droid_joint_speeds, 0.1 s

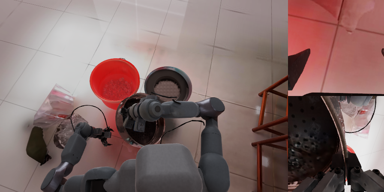R joints 12 76 -32 118 -22 -12 -87, 346 177 562, 25 54 -80, 5 82 57, 3. L joints 65 -37 -7 -81 8 -12 66, 294 294 101, -5 -53 -85, -100 9 0, 101. Camera 43 53 1464, 41 -1 -91, -3 -100 0

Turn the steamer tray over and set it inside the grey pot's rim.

[0.32, -0.11, -0.28, -0.27, 0.35, 0.26, 0.10, 1.00, 0.00, 0.00, 0.00, 0.00, 0.00, 0.00, 0.00, 0.00]
